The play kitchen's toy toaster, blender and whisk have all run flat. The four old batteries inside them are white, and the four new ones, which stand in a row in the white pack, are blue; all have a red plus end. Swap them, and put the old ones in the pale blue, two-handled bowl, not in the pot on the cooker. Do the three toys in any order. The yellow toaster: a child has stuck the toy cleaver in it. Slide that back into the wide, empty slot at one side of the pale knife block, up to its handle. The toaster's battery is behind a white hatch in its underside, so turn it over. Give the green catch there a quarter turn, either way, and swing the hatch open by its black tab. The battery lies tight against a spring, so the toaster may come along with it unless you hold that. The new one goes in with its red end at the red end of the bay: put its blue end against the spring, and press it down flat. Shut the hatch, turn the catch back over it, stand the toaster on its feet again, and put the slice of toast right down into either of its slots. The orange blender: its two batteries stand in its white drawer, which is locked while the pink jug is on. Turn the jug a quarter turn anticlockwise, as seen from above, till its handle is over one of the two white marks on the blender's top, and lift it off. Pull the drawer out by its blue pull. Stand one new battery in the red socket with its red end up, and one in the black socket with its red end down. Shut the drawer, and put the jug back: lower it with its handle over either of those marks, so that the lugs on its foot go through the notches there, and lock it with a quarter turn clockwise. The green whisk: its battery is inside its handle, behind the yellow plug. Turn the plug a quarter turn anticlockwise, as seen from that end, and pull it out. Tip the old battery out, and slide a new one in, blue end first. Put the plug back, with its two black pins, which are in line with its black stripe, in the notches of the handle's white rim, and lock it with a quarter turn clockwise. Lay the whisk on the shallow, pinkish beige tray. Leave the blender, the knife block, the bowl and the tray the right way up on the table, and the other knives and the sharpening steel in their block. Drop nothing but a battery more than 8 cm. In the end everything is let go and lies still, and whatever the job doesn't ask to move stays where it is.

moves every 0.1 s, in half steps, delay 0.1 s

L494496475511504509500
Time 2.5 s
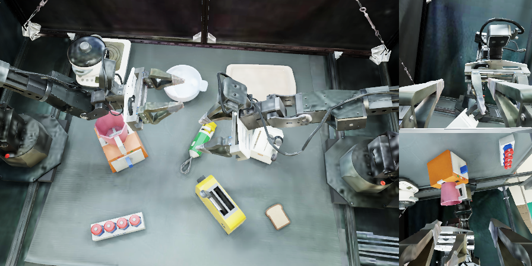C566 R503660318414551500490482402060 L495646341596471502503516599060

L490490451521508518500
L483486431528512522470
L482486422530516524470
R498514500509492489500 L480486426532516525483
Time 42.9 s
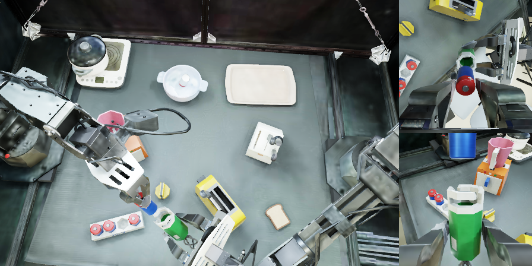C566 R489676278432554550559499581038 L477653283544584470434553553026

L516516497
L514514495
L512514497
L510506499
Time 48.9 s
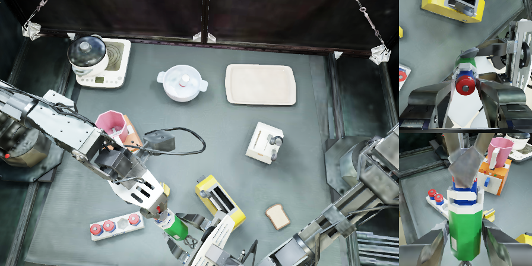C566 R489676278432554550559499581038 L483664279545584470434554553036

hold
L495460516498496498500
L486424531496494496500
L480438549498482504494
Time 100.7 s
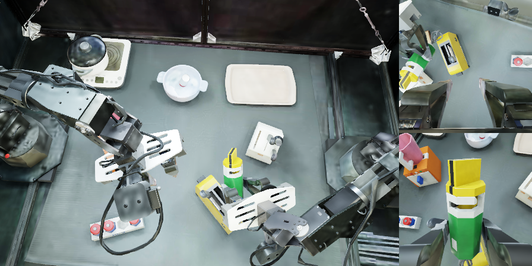C566 R523669302463575554593525528038 L487647293532594486593473526036

R529518562482528497490 L470526522507492513500
R526518558486524497490 L474524520507494513500
R523518564486528497490 L472524522507494513500
R525522566484530497490 L470526526507492513500
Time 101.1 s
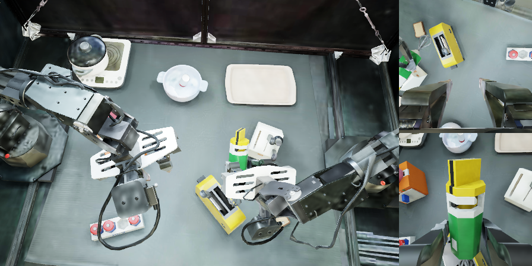C566 R526670311470579553595527513038 L484649296528595489593476527036

R522522556486526497490 L472524522505492510500
R522524560484528499490 L472524524505492510500
R523526562482530499490 L470526526507492513500
R520524554484526499490 L474524522505492512500
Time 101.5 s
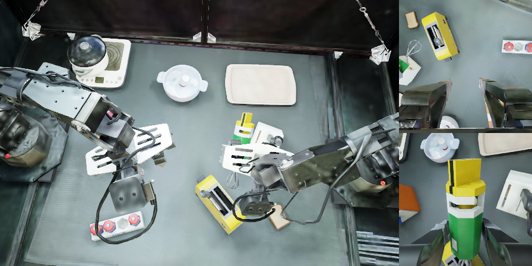C566 R529671321478583551596529494038 L480651299525597493593478529036

R524526560486528499490 L472526524507492513500
R525530562484530499490 L470528528507492513500
R522528552486526499490 L472524522507494513500
R524530556484528499490 L472524524507492513500
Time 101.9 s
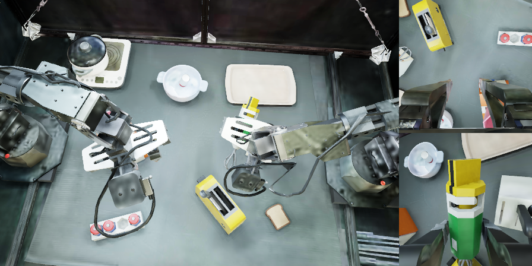C566 R531673333485587547592530475038 L477653303520598496593482531036

R526532558482530501490 L468528526507492513500
R522530548484526501490 L472524522505492510500
R526532554484528501490 L472526524507492513500
R528536554482530501490 L468526526507492513500
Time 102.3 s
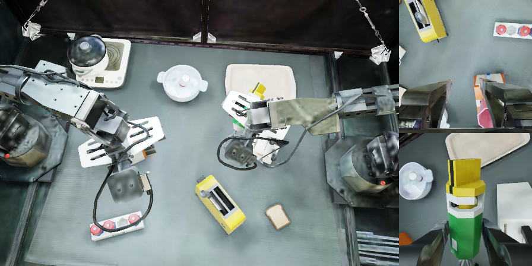C566 R535675344491590542585529456038 L473656306516599500593485533036

R525534544484526501490 L472526522507492513500
R526538550484528501490 L470526522507492513500
R528544550482530501490 L470528526509492513500
R525542542484526501490 L472524522507492513500
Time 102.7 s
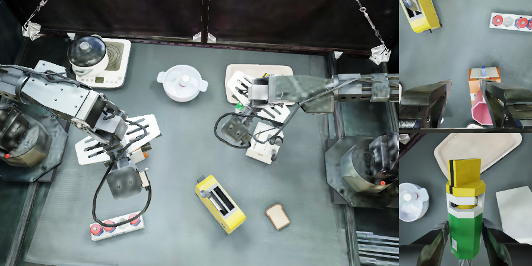C566 R538677353494593537576529441038 L470658309512599503593488535036

R529546544482528501490 L470526524507492513500
R529552544480530500490 L468530526509492513500
R525546536482526501490 L472526522507492513500
R529548542482528501490 L472526524507492513500
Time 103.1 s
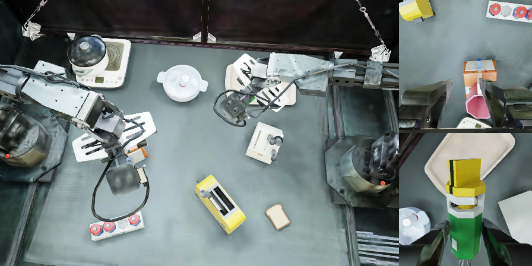C566 R542682363497595531563526426038 L466660313507599507592491538036

R529552544480530504490 L468528526509492515500
R523546534482524503490 L470526522507492513500
R529548540482528505490 L472526522507492513500
R529552540479530506490 L470530524509492513500
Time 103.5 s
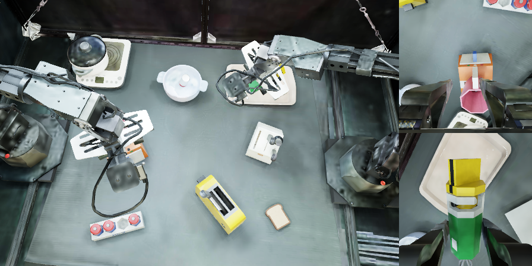C566 R547687372499597524548522415038 L463663316502599511591494540036

R522544532484526505490 L472528520509492513500
R525548534482528505490 L472530520509492513500
R523552536481532509490 L472532522509490515500
R514542529485524509490 L477528518507492513500
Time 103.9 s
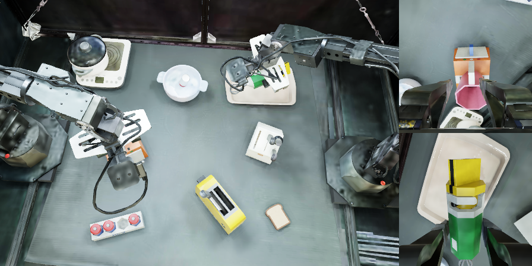C566 R552694380499599515530515406038 L460666319497599515590496543036

R518546533483528509490 L479532514507494511500
R516552531481532513490 L479540514507494513500
R518562533477538514490 L483546513505494510500
R518560529479538514490 L485546511505496508500
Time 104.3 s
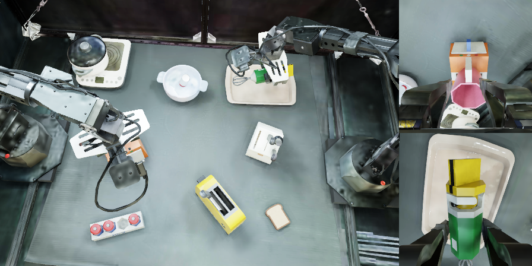C566 R556699386496600508514509401038 L458669321494598517589498545036

R509548517483528511490 L487538509504496506500
R498544502489516507490 L487532507504498506500
R490542495492508505490 L487530507504496506500
R491540491494506504490 L487528507503496508500
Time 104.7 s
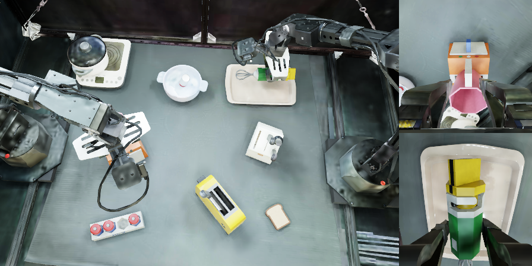C566 R558706390492600503499503400038 L458673322494598517589498545036

R495540488494504502490 L487526507503496508500
R497536486494504502490 L487524507503498508500
R499536486492506501490 L488522505504498506500
R501536484492506501490 L488522505502498506500
